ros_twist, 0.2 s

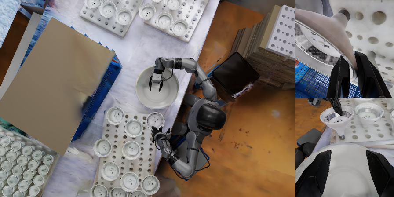R 314 -59 243, -17 88 -43, 98 18 -2, 49. L 245 170 160, 52 -35 -78, -7 89 -44, 9. Camera 297 104 1504, 3 -8 -100, -94 -34 0

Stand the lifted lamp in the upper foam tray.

right_twist: {linear: {x: 0.000, y: 0.000, z: 0.000}, angular: {x: 0.00, y: 0.00, z: 0.00}}
right_gripper: {position: 0.050}
left_twist: {linear: {x: 0.003, y: 0.000, z: -0.001}, angular: {x: 0.00, y: 0.00, z: 0.00}}
left_gripper: {position: 0.000}
